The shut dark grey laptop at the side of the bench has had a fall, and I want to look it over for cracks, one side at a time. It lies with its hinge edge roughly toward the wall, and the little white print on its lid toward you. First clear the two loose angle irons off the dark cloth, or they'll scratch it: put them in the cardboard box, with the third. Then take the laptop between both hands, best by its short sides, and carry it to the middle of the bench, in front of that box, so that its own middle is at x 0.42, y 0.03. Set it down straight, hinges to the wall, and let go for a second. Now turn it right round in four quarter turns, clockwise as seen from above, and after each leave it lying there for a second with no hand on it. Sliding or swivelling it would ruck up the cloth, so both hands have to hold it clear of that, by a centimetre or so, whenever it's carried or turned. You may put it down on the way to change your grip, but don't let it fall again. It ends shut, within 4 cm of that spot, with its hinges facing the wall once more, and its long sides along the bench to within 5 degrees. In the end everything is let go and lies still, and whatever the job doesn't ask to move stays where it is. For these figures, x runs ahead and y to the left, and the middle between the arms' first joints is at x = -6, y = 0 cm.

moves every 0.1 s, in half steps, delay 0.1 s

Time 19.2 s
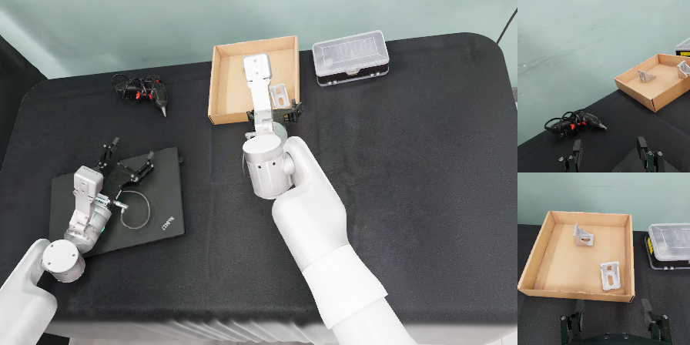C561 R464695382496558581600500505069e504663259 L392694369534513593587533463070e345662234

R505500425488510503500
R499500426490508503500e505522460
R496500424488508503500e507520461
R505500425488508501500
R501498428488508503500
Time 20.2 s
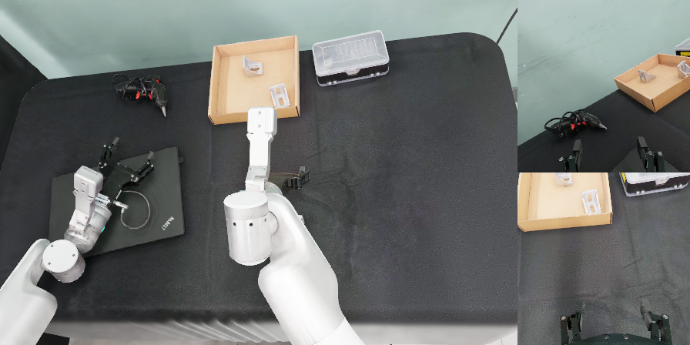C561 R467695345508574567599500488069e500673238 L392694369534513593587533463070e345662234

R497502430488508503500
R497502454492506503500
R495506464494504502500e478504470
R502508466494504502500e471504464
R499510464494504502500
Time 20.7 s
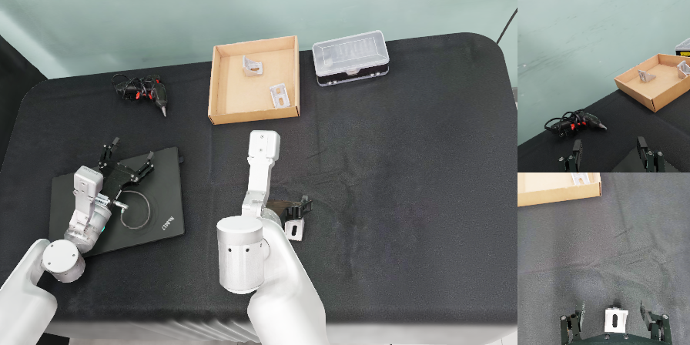C561 R468695332510579561599500483069e493676228 L392694369534513593587533463070e345662234

R500506470496504502500
R498506476496504502500
R501504482
R501504484496502500500
R503504484
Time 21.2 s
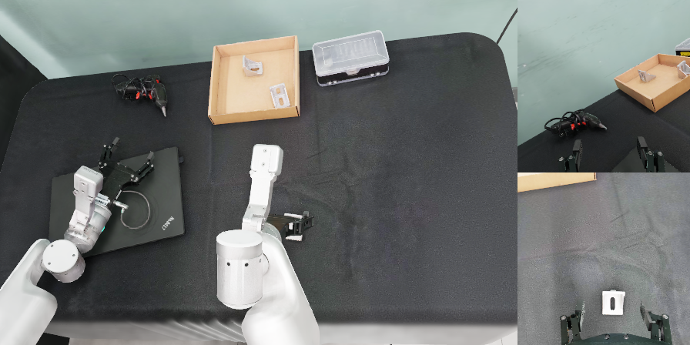C561 R468697326512581558598500481069e487676221 L392694369534513593587533463070e345662234

R499502484
R501502486498502502500
R499502492
hold
hold
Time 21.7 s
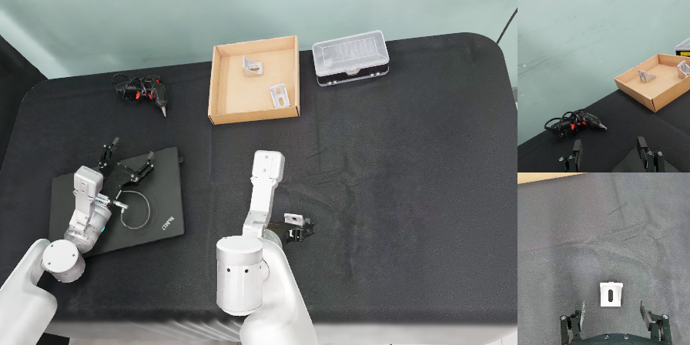C561 R468698323511582556598500480069e485675218 L392694369534513593587533463070e345662234

hold
R503528508500504500489
R505556518500506500489
R507544512498502498492
R507536512
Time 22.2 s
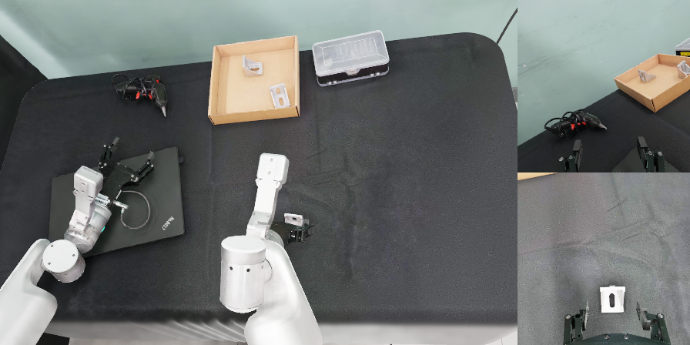C561 R468704325512582556597501477059e489676219 L392694369534513593587533463070e345662234

R505542518e542504519
R509546517e546502521
R507538518
R503520510500500498461
R502506504500500498461
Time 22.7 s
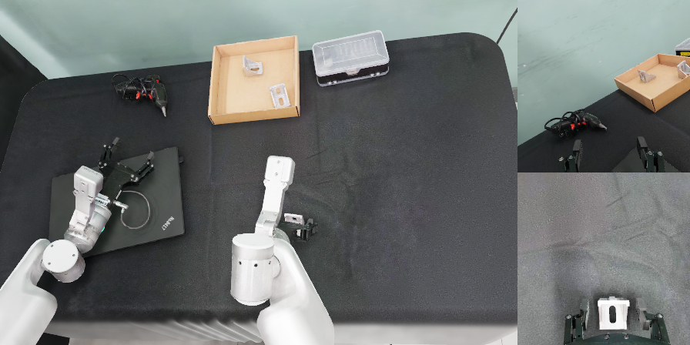C561 R469713328513582556597500477052e495676223 L392694369534513593587533463070e345662234

R500500502500500500473
R500500500500500500486
R500500500500500500486
R500500500500500500486
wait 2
R498456502506496500490
R498412504510492499490
R490420531514490501490
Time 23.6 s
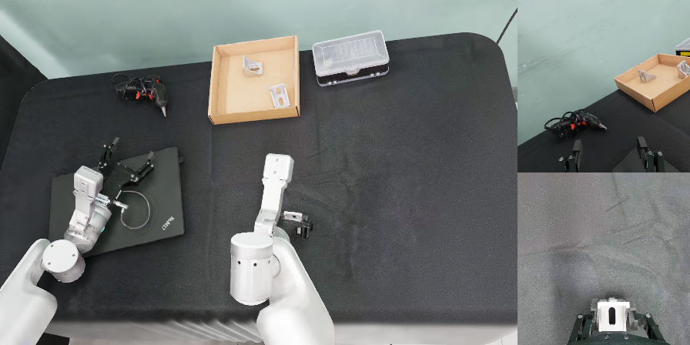C561 R470708329513581557598499479035e496676224 L392694369534513593587533463070e345662234

R482448555516488503490
R486466557516490501490e542492549
R488480559514490499490e546490553
R485494567514488497490
R483498571514488497490
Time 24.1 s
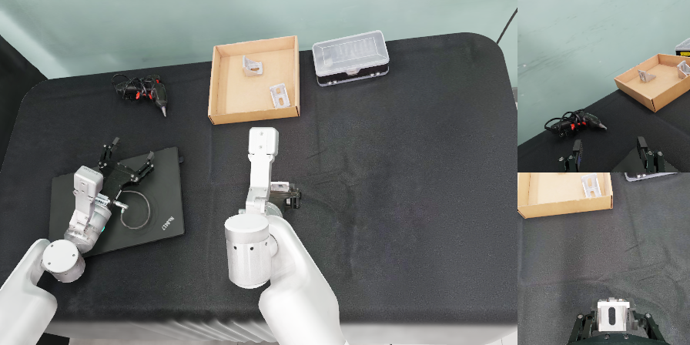C561 R465698341505573568599503489035e502675233 L392694369534513593587533463070e345662234

R485498571514490499490
R485496571514490499490
R485496569514490497490
R483498571514488497490e524474554
R483498571514488499490e522470555
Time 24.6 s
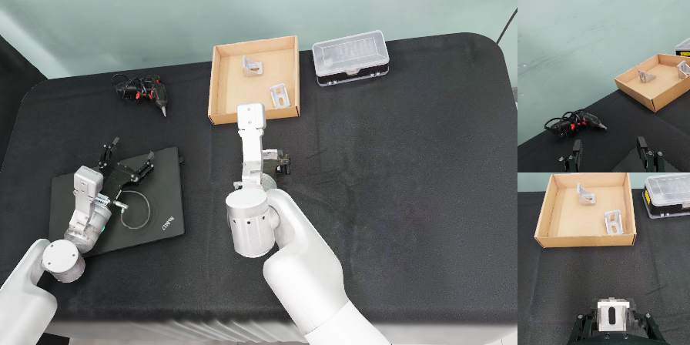C561 R460698359498564577600504500035e507670245 L392694369534513593587533463070e345662234

R487496571514490499490
R485496571514490497490
R483498571514490497490
R479496570514488499490
R479496570514488499490
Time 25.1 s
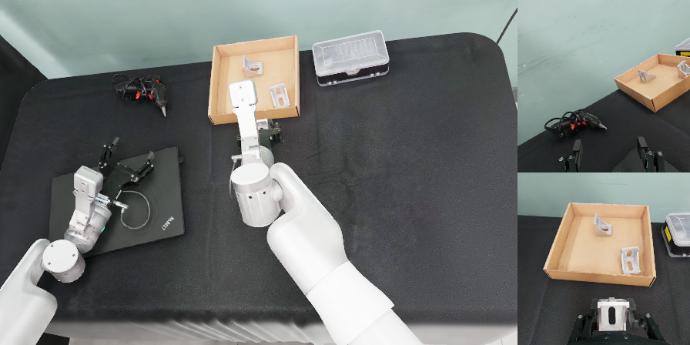C561 R455698377490554584599503510035e508663257 L392694369534513593587533463070e345662234

R481496570514490499490
R481496564512490499490
R485498541508494499490
R488498533506496500490
R486498531506494500490
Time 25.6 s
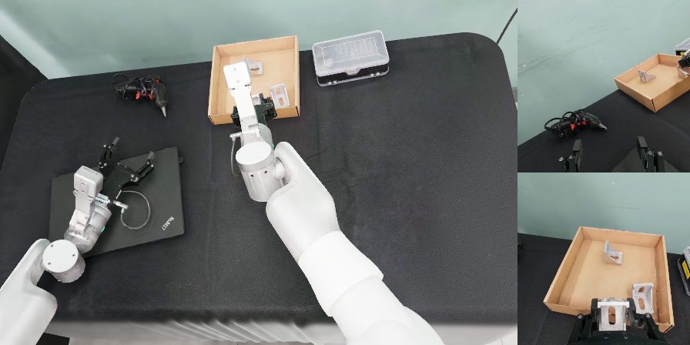C561 R452697391484545588598501518035e504656266 L392694369534513593587533463070e345662234

R488496533506494500490e488472527
R490498527506496500490e488474525
R494496523504496498490
R491498517502496500490
R491496515504496500490
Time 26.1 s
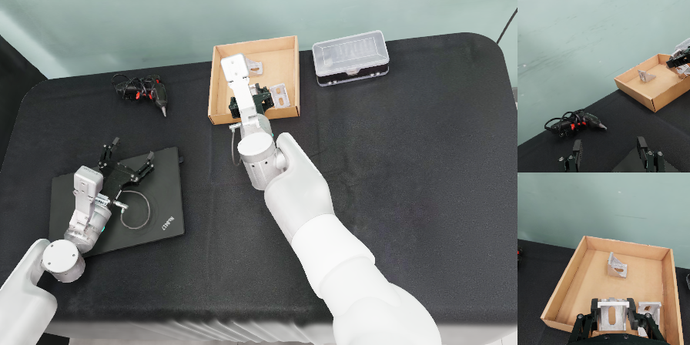C561 R450697398480541589598500522035e500651271 L392694369534513593587533463070e345662234

R491500513
R493500515502498500490
R493496513504498500490
R494496506
R494500502
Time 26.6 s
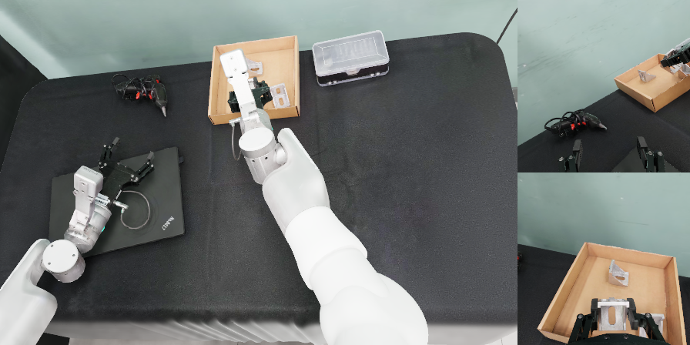C561 R449697401479539590597500523035e497649273 L392694369534513593587533463070e345662234

R494500500
R496498500
R496498500
R496498500
hold
hold
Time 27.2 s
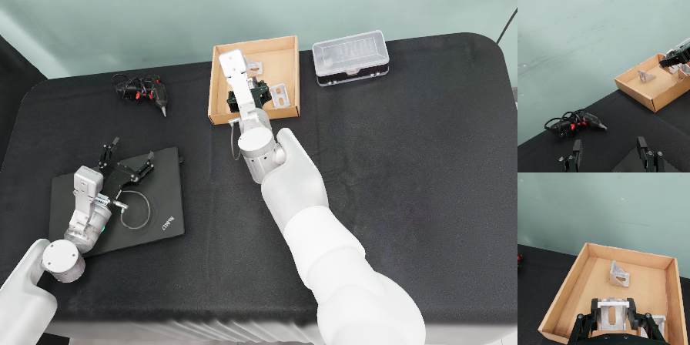C561 R448697402479539590597499523035e496648274 L392694369534513593587533463070e345662234

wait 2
R498524496500498500490
R495546492
R497550492
R498538496
R498516500498500500514
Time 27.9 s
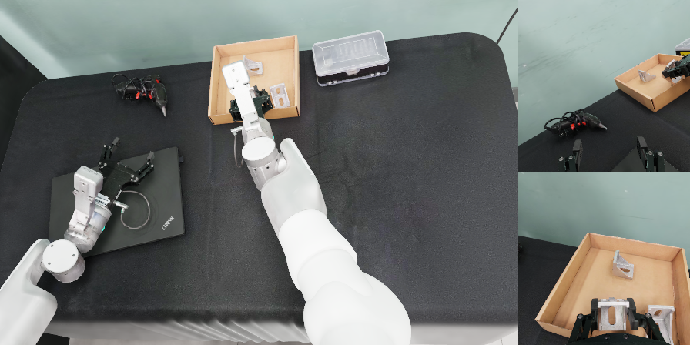C561 R448704401477539589597500525035e492648274 L392694369534513593587533463070e345662234

R500504500498500500512
R500500502500500500510
hold
hold
hold
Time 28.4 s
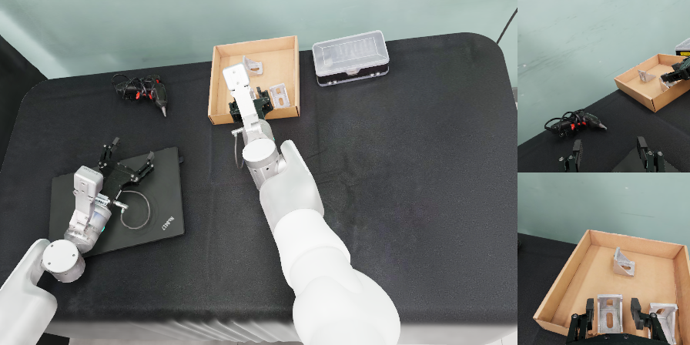C561 R447706401477539589597499525046e490646274 L392694369534513593587533463070e345662234

hold
R502472494 L487498483493496490500
R501442488 L473498466489494481500
R503438488 L471500462489494483500
R494456470490496507481 L465500454485492481500
